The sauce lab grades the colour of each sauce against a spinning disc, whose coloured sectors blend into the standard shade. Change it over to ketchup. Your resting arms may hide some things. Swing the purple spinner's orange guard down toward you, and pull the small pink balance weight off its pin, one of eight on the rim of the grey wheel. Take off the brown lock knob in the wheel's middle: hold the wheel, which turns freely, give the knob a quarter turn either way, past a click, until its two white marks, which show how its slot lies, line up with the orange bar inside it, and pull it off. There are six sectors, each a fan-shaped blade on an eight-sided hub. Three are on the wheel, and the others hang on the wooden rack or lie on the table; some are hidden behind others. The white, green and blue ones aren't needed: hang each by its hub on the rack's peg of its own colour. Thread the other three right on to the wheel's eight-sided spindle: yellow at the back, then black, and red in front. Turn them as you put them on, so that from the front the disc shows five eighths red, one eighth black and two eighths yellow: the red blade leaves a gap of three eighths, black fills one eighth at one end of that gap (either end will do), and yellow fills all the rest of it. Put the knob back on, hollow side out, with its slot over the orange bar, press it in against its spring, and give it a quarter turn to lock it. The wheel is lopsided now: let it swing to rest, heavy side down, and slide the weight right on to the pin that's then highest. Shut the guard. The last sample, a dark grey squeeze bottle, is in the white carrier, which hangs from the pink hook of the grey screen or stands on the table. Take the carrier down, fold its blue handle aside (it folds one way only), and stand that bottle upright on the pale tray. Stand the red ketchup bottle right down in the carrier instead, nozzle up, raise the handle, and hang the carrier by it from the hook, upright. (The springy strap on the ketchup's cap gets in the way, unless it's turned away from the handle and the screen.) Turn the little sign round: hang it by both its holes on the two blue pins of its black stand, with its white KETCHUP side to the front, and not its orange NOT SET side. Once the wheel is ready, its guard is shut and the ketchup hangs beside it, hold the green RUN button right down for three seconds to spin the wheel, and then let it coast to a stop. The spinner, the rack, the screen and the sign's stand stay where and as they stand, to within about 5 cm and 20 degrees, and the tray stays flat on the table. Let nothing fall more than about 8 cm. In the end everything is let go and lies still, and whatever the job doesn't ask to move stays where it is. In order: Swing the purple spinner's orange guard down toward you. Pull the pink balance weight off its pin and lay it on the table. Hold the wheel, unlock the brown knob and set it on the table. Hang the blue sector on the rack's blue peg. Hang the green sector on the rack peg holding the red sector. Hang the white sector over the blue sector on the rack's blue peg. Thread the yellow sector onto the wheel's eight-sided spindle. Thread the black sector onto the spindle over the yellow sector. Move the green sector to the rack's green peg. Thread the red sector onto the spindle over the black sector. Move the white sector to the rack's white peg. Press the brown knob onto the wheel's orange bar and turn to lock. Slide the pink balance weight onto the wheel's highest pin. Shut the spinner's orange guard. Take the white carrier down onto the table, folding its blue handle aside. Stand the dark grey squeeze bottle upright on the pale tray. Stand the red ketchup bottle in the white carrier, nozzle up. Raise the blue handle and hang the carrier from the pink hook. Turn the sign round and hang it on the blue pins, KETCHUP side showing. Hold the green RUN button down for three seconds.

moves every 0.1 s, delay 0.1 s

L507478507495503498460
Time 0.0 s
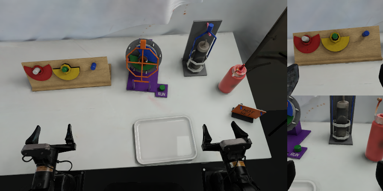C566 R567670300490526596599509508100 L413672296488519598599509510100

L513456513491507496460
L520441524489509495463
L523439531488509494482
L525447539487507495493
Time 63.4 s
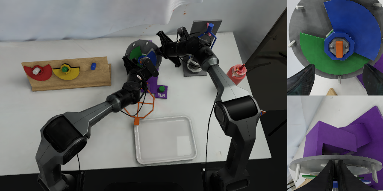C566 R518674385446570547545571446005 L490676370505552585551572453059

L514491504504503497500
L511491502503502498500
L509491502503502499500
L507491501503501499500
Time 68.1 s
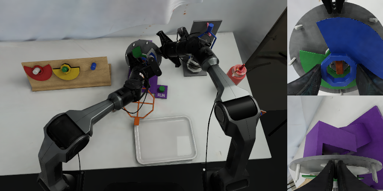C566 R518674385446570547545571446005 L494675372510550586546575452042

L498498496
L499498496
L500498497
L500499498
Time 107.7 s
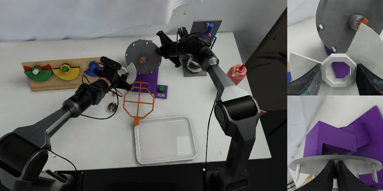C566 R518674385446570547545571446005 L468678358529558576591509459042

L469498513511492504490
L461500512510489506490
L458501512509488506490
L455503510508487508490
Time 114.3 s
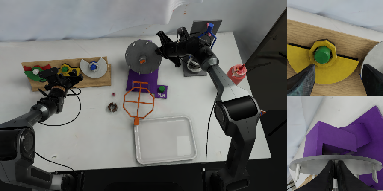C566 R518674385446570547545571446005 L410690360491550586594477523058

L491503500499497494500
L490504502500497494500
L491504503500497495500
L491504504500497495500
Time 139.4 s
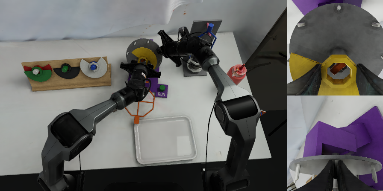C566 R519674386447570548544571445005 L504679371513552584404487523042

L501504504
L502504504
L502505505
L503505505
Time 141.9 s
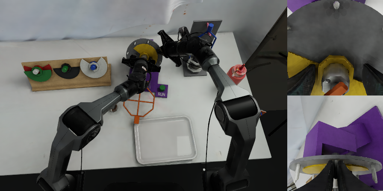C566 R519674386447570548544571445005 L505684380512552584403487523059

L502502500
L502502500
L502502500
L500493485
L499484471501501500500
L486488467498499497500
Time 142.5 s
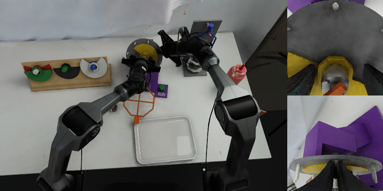C566 R519674386447570548544571445005 L504684378512554584404487523060

L475490469495497494500
L468496476494496493500
L464505481492494491500
L461510484491492489500
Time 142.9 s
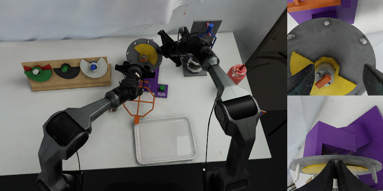C566 R519674386447570548544571445005 L496683370513558581402494520060

L462513485490492488500
L462513486489491486500
L462513486489490484500
L470510487491492486500
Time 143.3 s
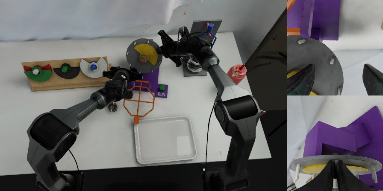C566 R519674386447570548544571445005 L482687367513565575401508510060

L469509488492491485500
L467509488492489483500
L475506490494491486500
L473505490494490485500
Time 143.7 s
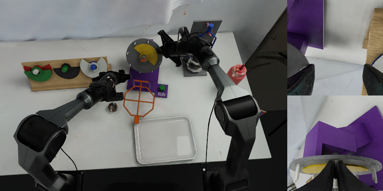C566 R519674386447570548544571445005 L470691365515569571403523497060

L469505490494489483500
L467504491495487481500
L467502492496487482500
L470497494499487483500
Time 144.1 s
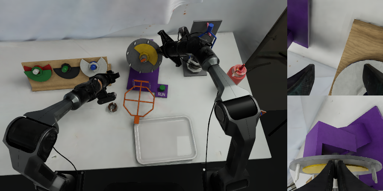C566 R519674386447570548544571445005 L459693364518570569410539483060

L472494495501487484500
L468492496503485483500
L464491496505483483500
L459489498507481483500
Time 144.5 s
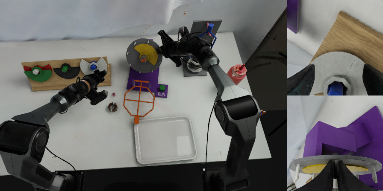C566 R519674386447570548544571445005 L447691364518567572422554470060

L458488499507480483500
L472489499506486488500
L472488500506487489500
L468488500506485488500
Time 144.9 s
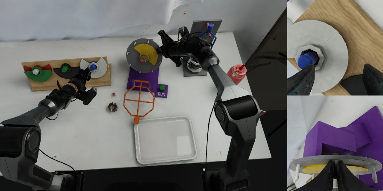C566 R519674386447570548544571445005 L432688365512559580438567460060

L473489500506488490500
L472490501506487489500
L473490501506487490500
L472490502506486490500
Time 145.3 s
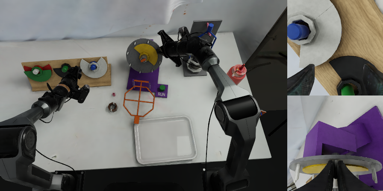C566 R519674386447570548544571445005 L421685366506553584451575456060

L481493500504490493500
L485496502504492494500
L488499503503494495500
L488500505503494495500
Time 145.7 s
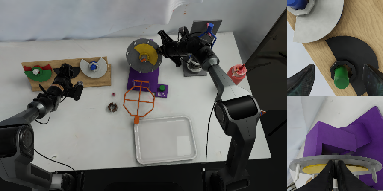C566 R519674386447570548544571445005 L415684367501550586458579455060

L490500505502495496500
L491498505503495496500
L492496505503496496500
L493496505503496496500
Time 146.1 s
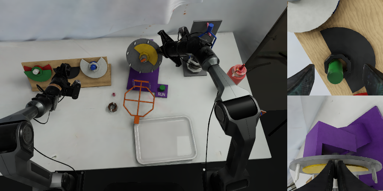C566 R519674386447570548544571445005 L412685368499549587462580454060

L493496505503496496500
L495497505503497497500
L497497503502497497500
L499496502502498498500
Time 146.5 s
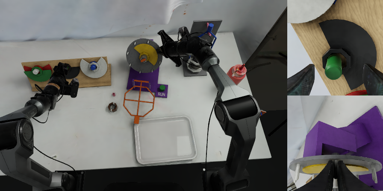C566 R519674386447570548544571445005 L409685369497548588464581454060

L500496501
L501496500
L501496500
L501496500
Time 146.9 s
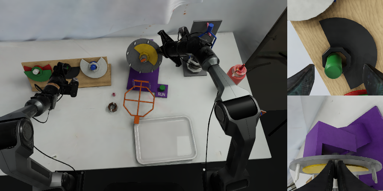C566 R519674386447570548544571445005 L409685369497548588465582454060

L502497500
L502497500
L501498500
hold
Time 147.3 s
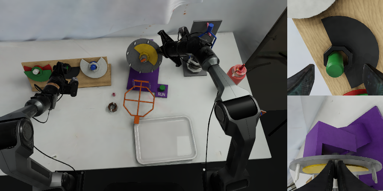C566 R519674386447570548544571445005 L409685370496547588466582455060

hold
L502502505499500500500
L502505509
L502507512498499501500
L502510511497499501500
L502511509496499501500
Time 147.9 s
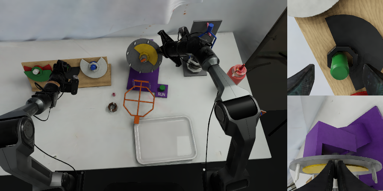C566 R519674386447570548544571445005 L409685373495546588466583455060

L502510507497499501500
L502510506497499501500
L501510507497499500500
L501509506497500500500
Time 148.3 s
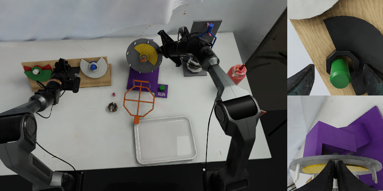C566 R519674386447570548544571445005 L409686375494547588466582453060

L501508505497500500500
L502507502
L502507501
L502506501
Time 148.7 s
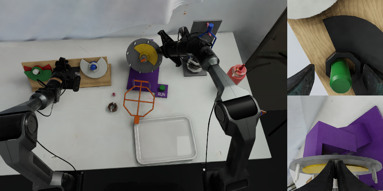C566 R519674386447570548544571445005 L409687376494548587467581453060

L502506501
L502505500
L501503500
L500501500499500500471
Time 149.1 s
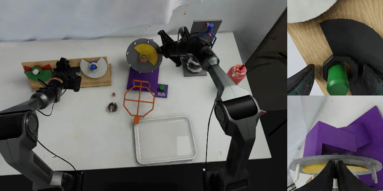C566 R519674386447570548544571445005 L409688376494550587466581451060

L500500500500500500471
L500500500500500500482
L500499500500500500489
L500499500500500500489
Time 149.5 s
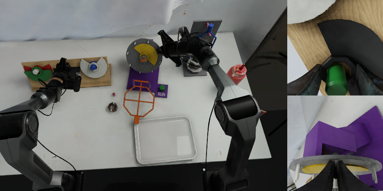C566 R519674386447570548544571445005 L409688376494550586466580451042

L500500500500500500489
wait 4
L499495493
L499491487
L500488481
L500487478
L500486477
L500486477
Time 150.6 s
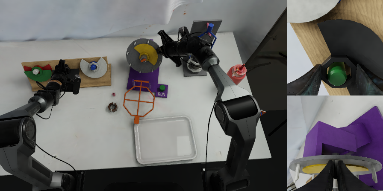C566 R519674386447570548544571445005 L410685370494550586467580451042

L504483472
L507479466500501500490
L521483475498503498490
L534488488495505496490
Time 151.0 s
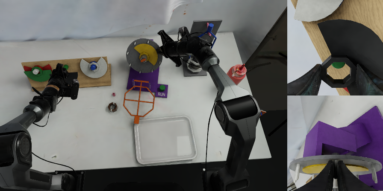C566 R519674386447570548544571445005 L412679362495551586467580451042

L543493497494507495490
L544493499493507495490
L544491499494506496490
L544490499494506496490
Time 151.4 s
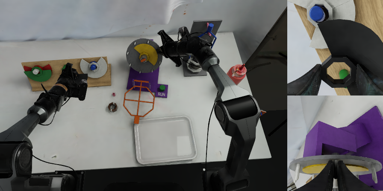C566 R519674386447570548544571445005 L427678361504558581467578447042

L530492499496504497490
L530491497496503498490
L533490496495503499490
L533489496496503499490
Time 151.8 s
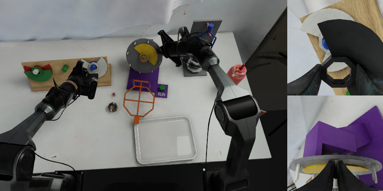C566 R519674386447570548544571445005 L438677361509563577466575443042

L535490497496501499490
L537492497496501499490
L541493498496500500490
L529497499
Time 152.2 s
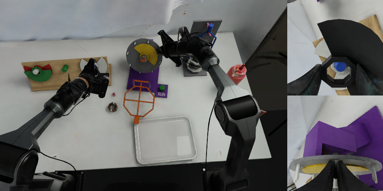C566 R519674386447570548544571445005 L451674361512566574466573440042

L529499501
L532499503499498501490
L539499505
L529499504
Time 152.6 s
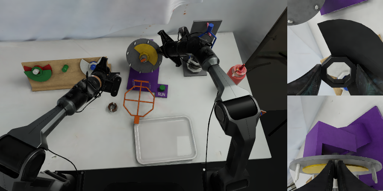C566 R519674386447570548544571445005 L463674361511568573467571438042

L529499506502497501490
L532498509504496501490
L538497511506496501490
L528497508505497501490
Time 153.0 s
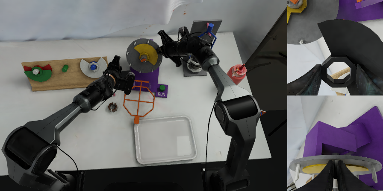C566 R519674386447570548544571445005 L474674364508566575468573440042

L528495507507497500490
L531493508509497498490
L537491509511497497490
L529491507509498498490
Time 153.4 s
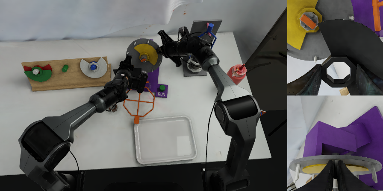C566 R519674386447570548544571445005 L485673366508559580471578445042

L524493508508498498490
L520494510507498498490
L518496511507498497490
L517496509506499498490
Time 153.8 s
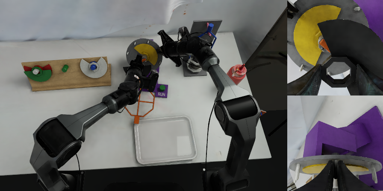C566 R519674386447570548544571445005 L494672368509553584474583450042

L513495508506499498490
L511495507505499499490
L507495506504499499490
L502497507503499500490
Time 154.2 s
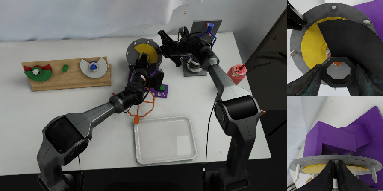C566 R519674386447570548544571445005 L499672369510550586476585454042

L499498508
L497499509
L497499509
L497499509
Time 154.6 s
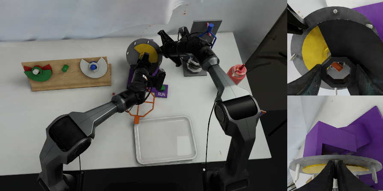C566 R519674386447570548544571445005 L499673371510549586476585454042

L497498508
L497497506
L497496505
L497496504
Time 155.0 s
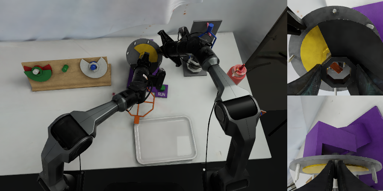C566 R519674386447570548544571445005 L499674371510549586476585454042

L497496504
L497496504
L497496504
L498497503
L499498501
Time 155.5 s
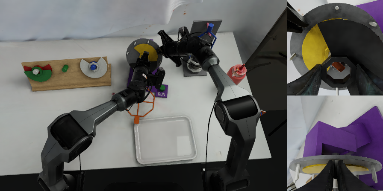C566 R519674386447570548544571445005 L498673373509548587476586455042

hold
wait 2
L501501500499501499490
L501502500497503498490
L500504502498503498490
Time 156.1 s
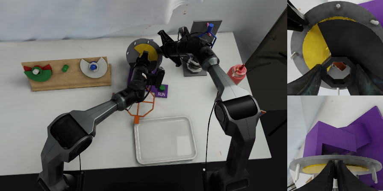C566 R519674386447570548544571445005 L498673373510548587476586455042

L500504503
L500504504
L500505504
L500506505
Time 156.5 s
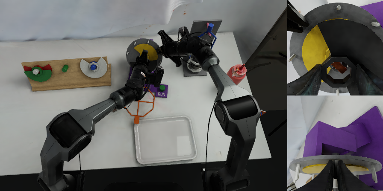C566 R519674386447570548544571445005 L498674374512549586477586454042

L500506505
L501506506
L501506507
L501505507
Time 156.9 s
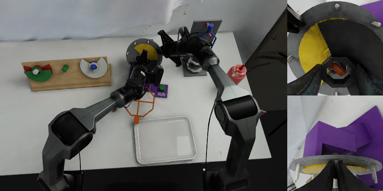C566 R519674386447570548544571445005 L499675376512549586477586454042

L501505507
L501506507
L501506506
L500505504
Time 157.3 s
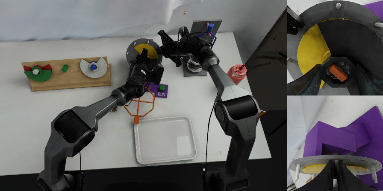C566 R519674386447570548544571445005 L499676378512549586477586454042

L500504502
L500504501
L500503500
L500503500
L500503500
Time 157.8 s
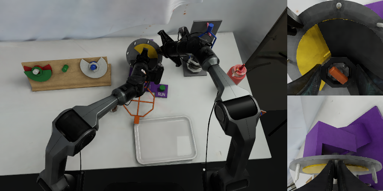C566 R519674386447570548544571445005 L499676379512549586477586455042

L500503500
L500502500
L500502499
L500502499
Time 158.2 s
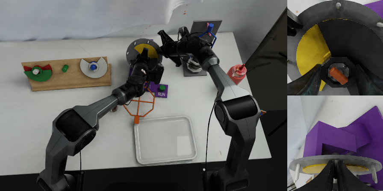C566 R519674386447570548544571445005 L499676379512549586476586455042

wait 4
L500503502
L500504504
L501505507
L501506508
L501506506
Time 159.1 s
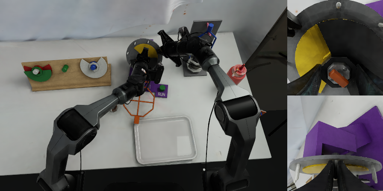C566 R519674386447570548544571445005 L499677380512549586476586455042

L500504504
L500503502499500500519
L500503501499500501519
L500502501499500501514
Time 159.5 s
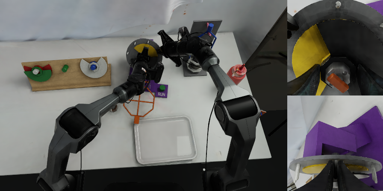C566 R519674386447570548544571445005 L499679381512550586476585453058

L500498502
L500496502
L500496501
L499497501
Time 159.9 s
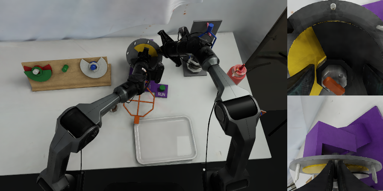C566 R519674386447570548544571445005 L500679381512551585476585453059

L498492491
L498486480
L485483479499499499500
L473481483498498498500
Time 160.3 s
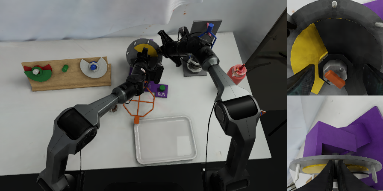C566 R519674386447570548544571445005 L498676378512551585476585453059

L467484489498497498500
L461489495497496498500
L458492500497496498500
L456494502496497498500
